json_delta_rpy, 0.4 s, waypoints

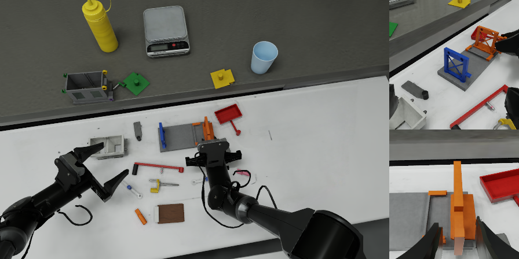R 415 -82 56, 86 -1 -51, -1 -100 -1, 29. L 371 194 145, 56 -74 -36, -80 -60 0, 98. Camera 161 1 794, 38 -5 -92, -14 -99 0

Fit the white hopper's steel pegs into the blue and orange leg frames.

{"right": {"position": {"x": 1.2, "y": -0.9, "z": 2.0}, "rotation": {"roll": 0.0, "pitch": -0.5, "yaw": -0.3}, "grip": 0.28}, "left": {"position": {"x": 0.2, "y": 0.0, "z": -0.1}, "grip": 0.99}}
